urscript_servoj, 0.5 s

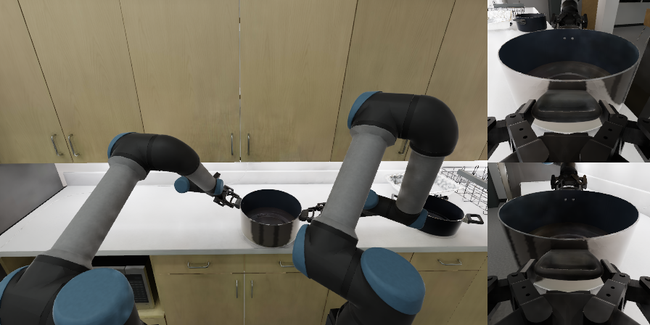R joints -225 -46 115 -115 -31 -138, 541 -343 134, 36 86 -37, 92 -38 0, 75. L joints -196 -25 70 -119 -157 107, 683 1 134, -35 -86 -38, -93 38 0, 74. Camera -300 39 800, 91 -8 -41, -8 -100 0
servoj([-3.9281, -0.8063, 2.0087, -2.0076, -0.5403, -2.4116]) # right
rq_move(31) # right
servoj([-3.4155, -0.4346, 1.2138, -2.0798, -2.7390, 1.8597]) # left
rq_move(32) # left

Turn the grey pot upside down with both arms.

servoj([-3.9149, -0.8769, 2.0499, -1.9587, -0.5606, -2.3778]) # right
rq_move(151) # right
servoj([-3.3971, -0.5108, 1.2914, -2.0164, -2.7318, 1.8728]) # left
rq_move(153) # left
